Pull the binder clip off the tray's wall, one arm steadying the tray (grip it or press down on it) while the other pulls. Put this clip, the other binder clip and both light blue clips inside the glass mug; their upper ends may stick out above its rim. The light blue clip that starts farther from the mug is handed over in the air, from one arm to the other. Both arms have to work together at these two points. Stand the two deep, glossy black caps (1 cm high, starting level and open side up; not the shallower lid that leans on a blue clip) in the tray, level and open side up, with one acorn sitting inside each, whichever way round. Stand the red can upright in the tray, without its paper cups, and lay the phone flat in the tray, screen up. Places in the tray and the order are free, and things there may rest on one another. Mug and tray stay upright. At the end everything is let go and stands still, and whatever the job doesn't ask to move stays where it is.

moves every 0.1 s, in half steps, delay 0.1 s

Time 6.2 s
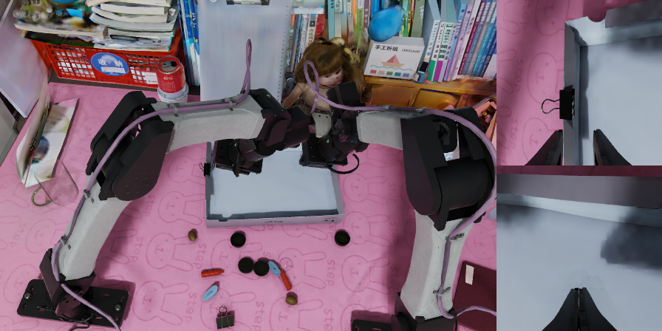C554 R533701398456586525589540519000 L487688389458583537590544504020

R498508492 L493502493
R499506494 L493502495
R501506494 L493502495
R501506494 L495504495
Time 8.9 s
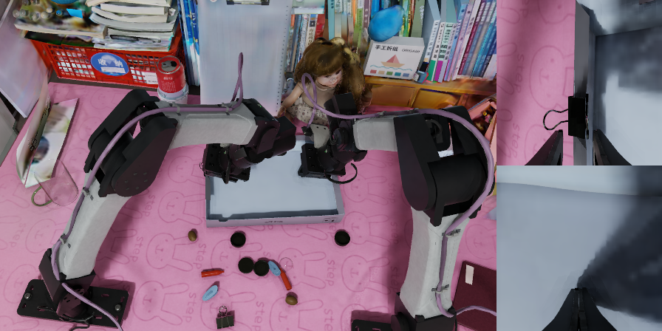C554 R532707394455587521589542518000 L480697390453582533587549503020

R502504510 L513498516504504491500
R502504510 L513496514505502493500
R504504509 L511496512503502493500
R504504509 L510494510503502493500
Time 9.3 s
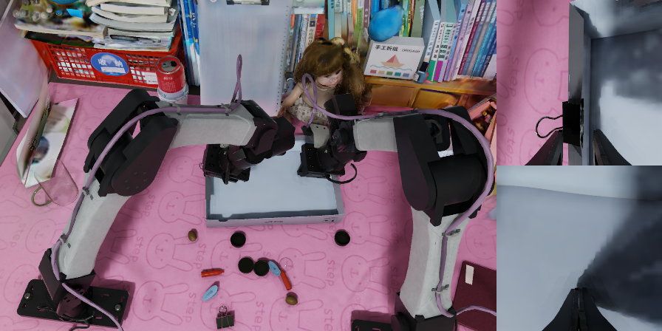C554 R532707395454586522589542519000 L480698390454582534588548503020

R504504509 L510494510503502493500
R502504510 L510494510503502493500
R502504510 L511494512503502493500
R504504509 L510494510503502493500
R504504509 L508494511503502495500
R503504507 L508494509503500495500
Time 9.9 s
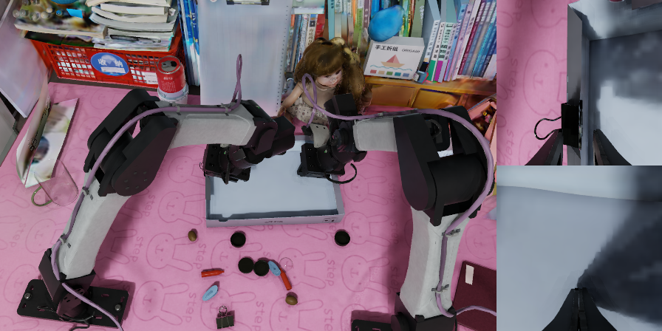C554 R532707395454586522589542519000 L481698391454582534588548503020

R503504507 L508494509
R503504507 L508494509503500495500
R503504507 L508494509
R503504507 L508494509
R503504507 L508494509
R505504507 L508494509
R505504505 L508494509
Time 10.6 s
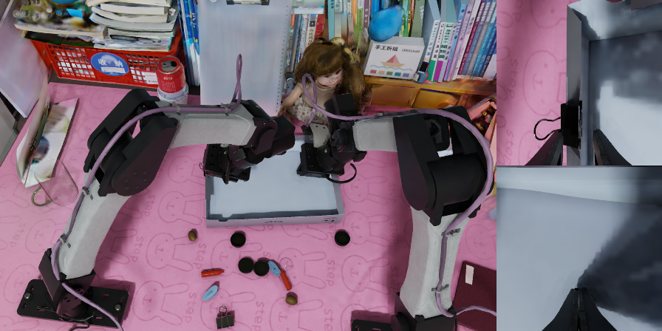C554 R532707395454586523588543519000 L481698391455582534588548503020

R505504505 L507494507
R505504505 L507494505
R505504503 L505494503
R505504503 L505494503
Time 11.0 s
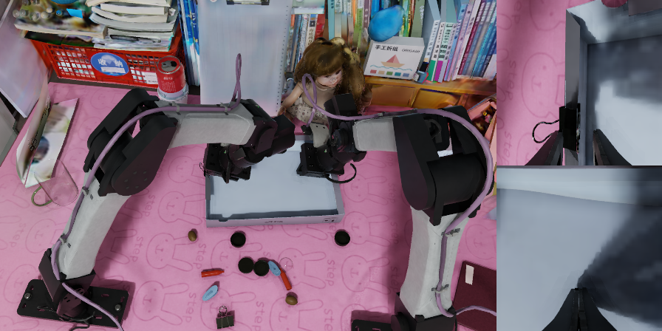C554 R532707395454586523588543519000 L481698391455582535588547503020

R505504503 L503494504
R505504503 L502494502
R507504503 L502494502
R505504503 L504494501
R505504503 L502494502
R505504503 L502494502
R505504503 L502494502
R505502503 L502494502
R505502503 L502494502
R502502502 L502494502
R502502502 L502494502
R502502502 L502494502
R504502501 L502494502
R504508501 L502494502
R502514502 L502494502
R502514502 L502494502
R504514499 L502494502
R506514499 L502496500
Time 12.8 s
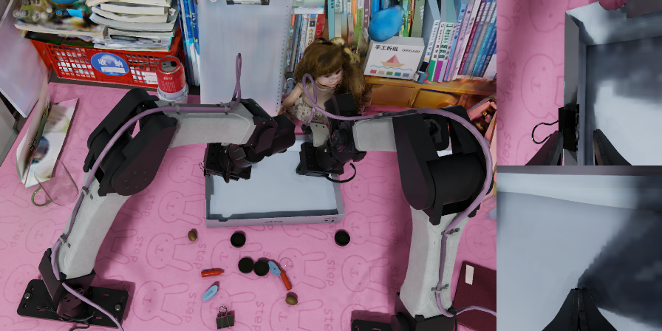C554 R531707396453585524588543520000 L481698392456583535589546503020

R506514497
R506514497
R506514497
R507514497
R507514497
R507514497
R506514497
R505514495
R505514495
R507514497
R507510497 L500498500500500500480
R507508497 L500498500500500500480
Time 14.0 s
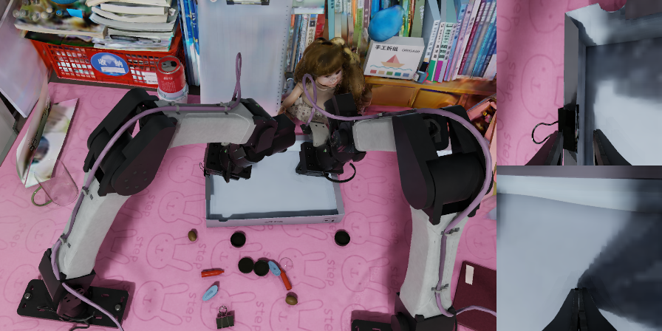C554 R531707396453585524588543520000 L482697392456583535589546503014

R505508495 L500498500500500500494
R505508495
R507508495
R507508495
R507508495 L500482500
R507508495 L500464500
R507508495 L500448500
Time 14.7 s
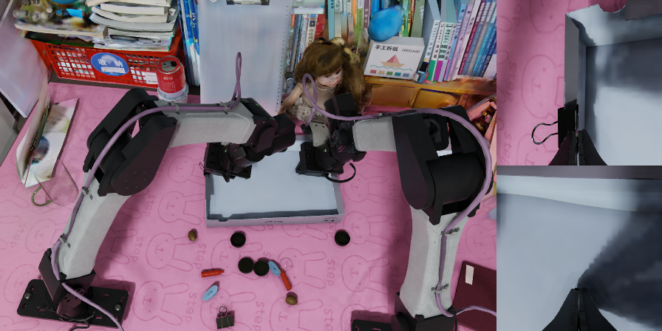C554 R531707396453585524588543520000 L482697392456583535589546503001

R507508495 L500436498
R507508495 L497424496
R505508495 L493416495
R505508495 L463420489494500501500
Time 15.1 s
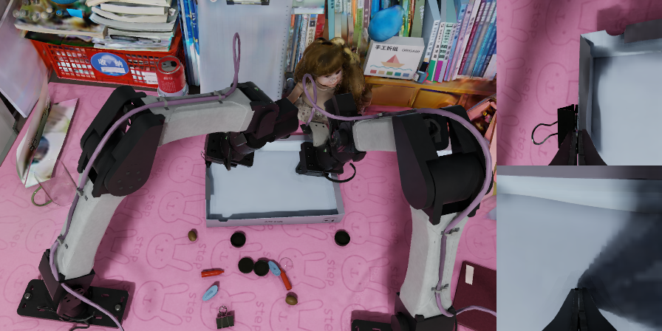C554 R531707396453585524588543520000 L483686393458583537590543504001

R505508495 L435428482492500500500
R505508495 L387452475488500492500
R505508495 L358476472485500487500
R505508495 L346496471484500479500
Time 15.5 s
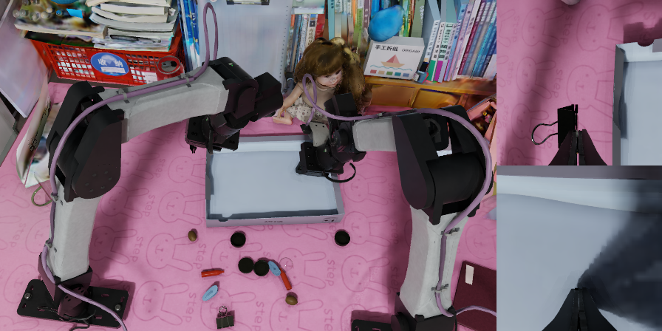C554 R531707396453585524588543520000 L472673391461584537591540505001

R505508495 L358502481486504472500
R507484495 L369504485488508468500
R509462494 L375506488490510467500
R517420491 L377506487489514465500
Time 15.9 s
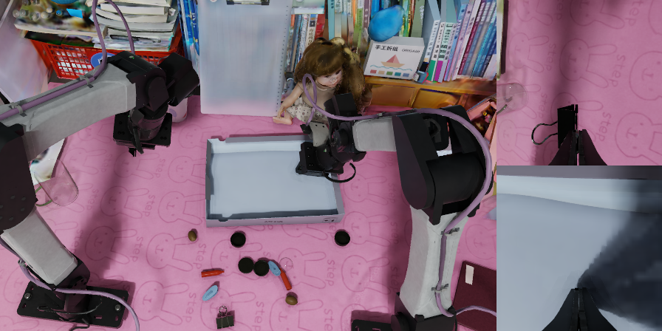C554 R531707396453585524588543520000 L442668387469590531595530510001

R518378490 L377506487487516466500
R532362488509512494540 L380506489487518466500
R540356494520524490540 L382506490489522465500
R559382491529542480540 L398514491489526465500
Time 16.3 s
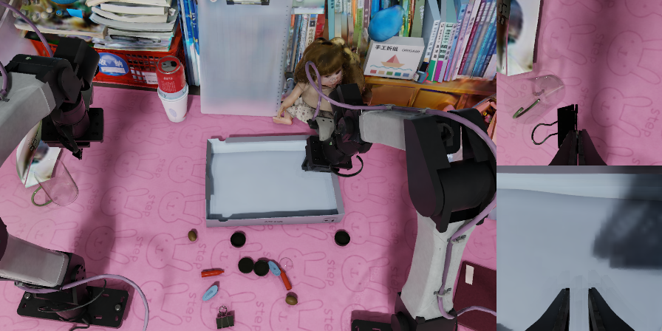C554 R536699394461589523592537515026 L415665383480594526597516515001

R578418483528558474540 L415518494491528465500
R598446479530574468540 L458530502497530472500
R606446490538582464525 L488542512500528480500
R610438499547586460508 L512538518501524485500
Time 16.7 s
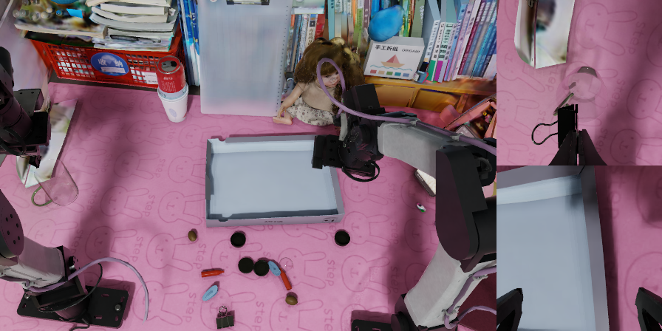C554 R550692389486591538598519491084 L397666379491597522599506514001

R615428506553588459500 L516534519502518487500
R620426507557590456500 L514524522504512489500
R623428503557592456500 L512522520502508489500
R620428499557590456500 L512522518502506489500
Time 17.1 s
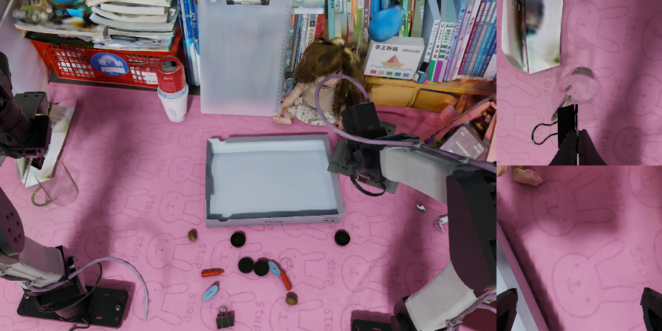C554 R568690385528582549589497454088 L398668379494597522600505506001

R617428494555586457500 L511522516502504489500
R604438492551578460500 L511522516502504489500
R595448488546572463500 L511522516500504490500
R582454492541562470500 L511520516500504490500
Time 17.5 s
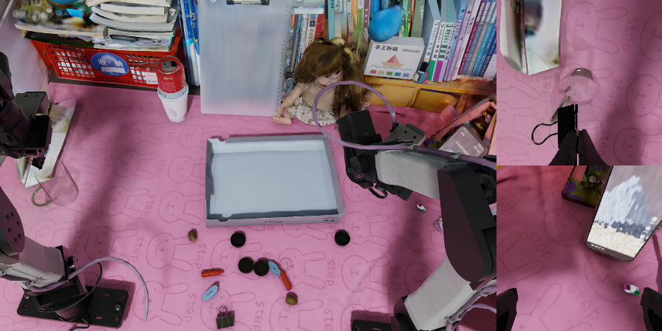C554 R584686383565562544563489423088 L398668380494597523600504506001

R571454496540554474500 L509520517500504490500
R569460511533536483500 L511520516500504490500
R573470520527522491500 L511520516502504491500
R568480526522512496500 L511518514502504491500
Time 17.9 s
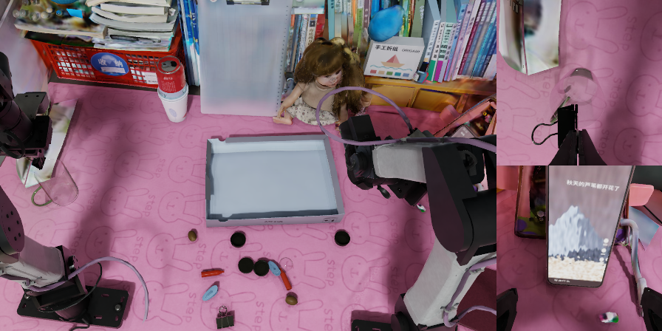C554 R596685382582547532540491409088 L398668380495597522600504506001

R554490528516504499500 L511518514502504491500
R526488528512496500500 L511518514502504491500
R505482527513494502500 L511518514502504491500
R496476523513494502500 L511518514502504489500
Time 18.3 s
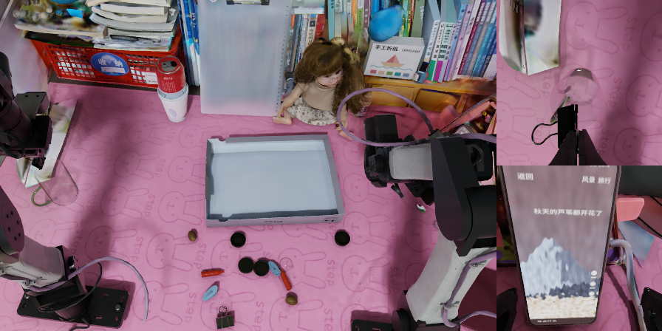C554 R606687383585544528534494406088 L398668380495597522600504506001

R494478520511494504500 L509516513500504492500
R495480515509496504500 L506512511501502494500
R494482511507496505500 L503510507
R494482511507496505500 L503510507
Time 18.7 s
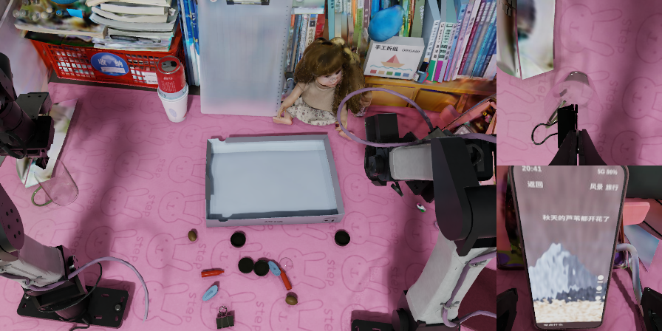C554 R606686384585543530535495407088 L399669381497597523600502505001

R494482511507496505500 L503510506
R494482511507496505500 L503508506
R494482511507496505500 L503508504
R494482511507496505500 L503508504
R494482511507496505500 L503508504
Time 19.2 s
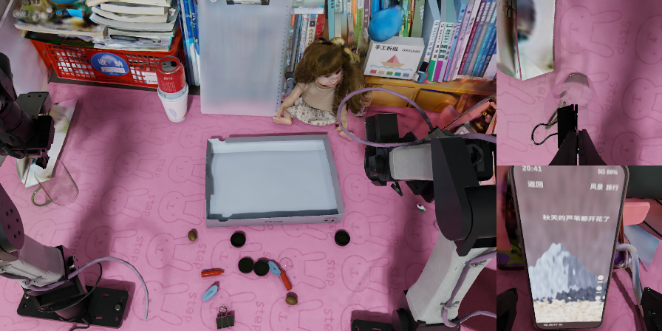C554 R606686384585543530536495407088 L399669381497597524600502505001

R496482509507498505500 L503508504
R498482509509498502500 L503508504
R498482509509498502500 L503508504
R498482509509500502500 L503506504
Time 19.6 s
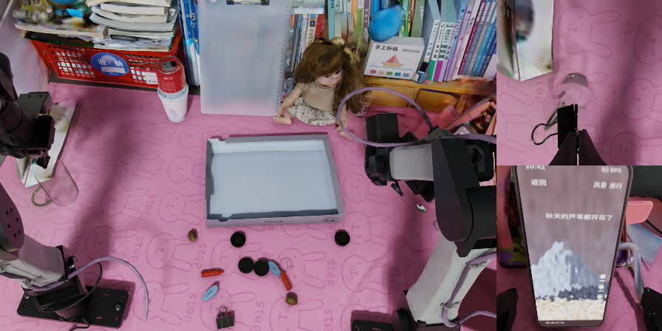C554 R606686384584544531536495407088 L399670381498597523600501504001

R497484507507500503500 L500504502
R499484506506500501500
R499484506506500501500
R499484506506500501500
R499484506507500503500
R499484506507500503500
R497484507506500501500
R497482507506500501500
R508492511507500503500 L500516500
R517500515507502503500 L500532500
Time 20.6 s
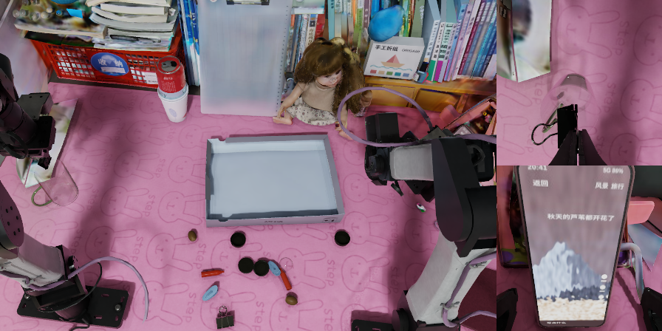C554 R605686385584544531537496407088 L400671382499597523600500504001

R522504518509502504500 L500546500
R526510517507502503500 L499548504
R515510515 L498548509
R507506513 L496546511
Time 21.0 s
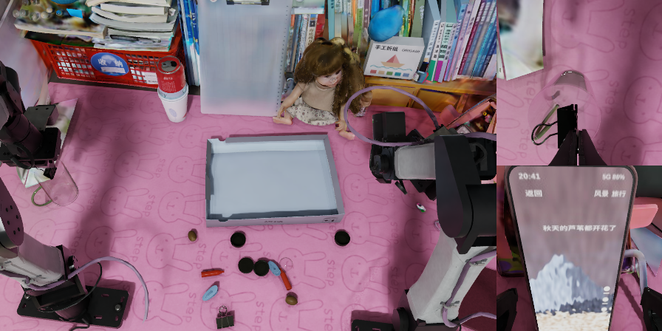C554 R609687386584544531535498406088 L400679380500598521600499504001

R500502510 L496542511
R499502506 L494536513507500503500
R499502506 L494520513507500503500
R499504504 L494508513
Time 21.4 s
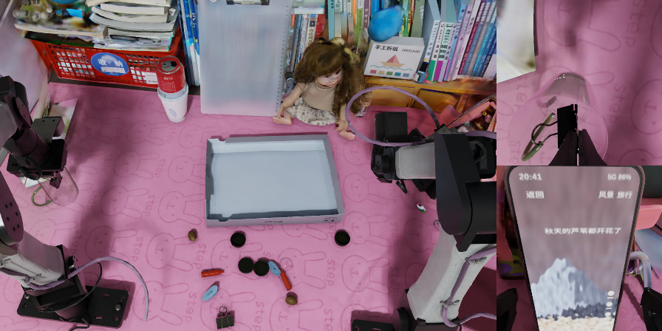C554 R609687387584544532536499407088 L400686380500598521600499504001

R499504504 L496500509502500502514
R499504504 L499498504502500500509
R499504504 L498498502500500500506
R501504504
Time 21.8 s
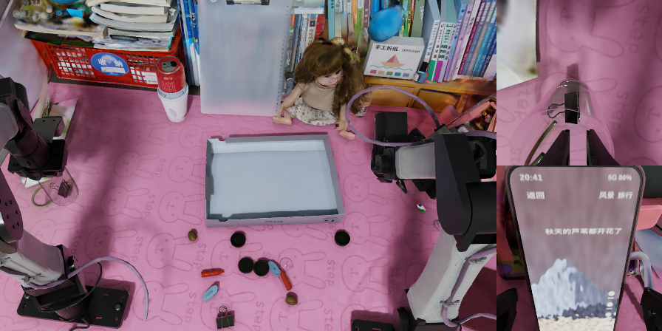C554 R609687387584544532536499407088 L400687381499597523600500504010

R501502504 L500476502
L500454502
L513430493498506498500
L524416487495512497500
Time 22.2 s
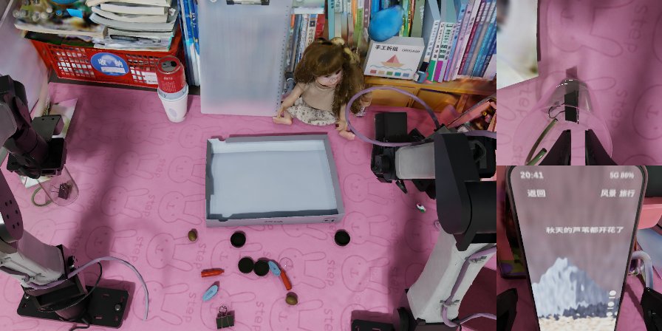C554 R609687387584544532536499407088 L399685381499597522600500504009

L561442458486528491513
L593472433479540486513
L625500411470554479508
L639512396463560477500
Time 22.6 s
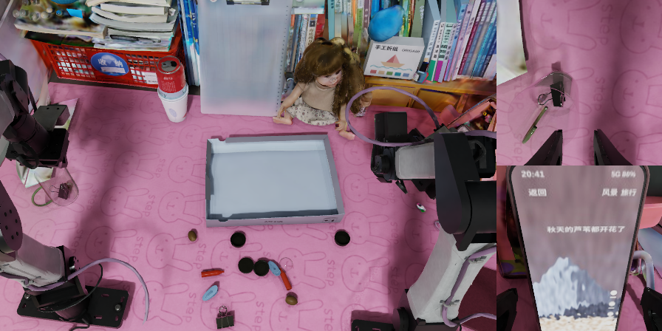C554 R609687387584544532536499407088 L407677379505598519600497491021

L641518387461564475500
L641516387460564473500
L639514387462562473500
L638512390462560473500
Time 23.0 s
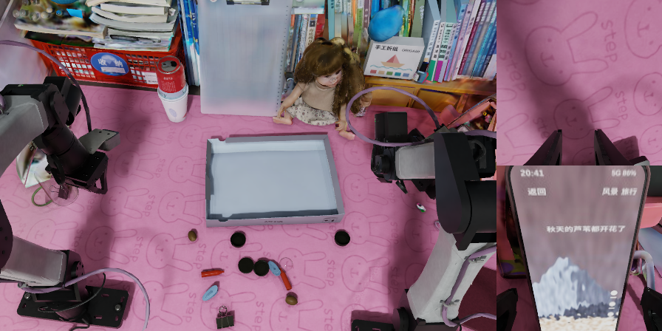C554 R609687387584544532536499407088 L430681365519598497589481459022

L636512390461560475500
L634514391459558475500
L632514393457556476500
L631514397459552475500
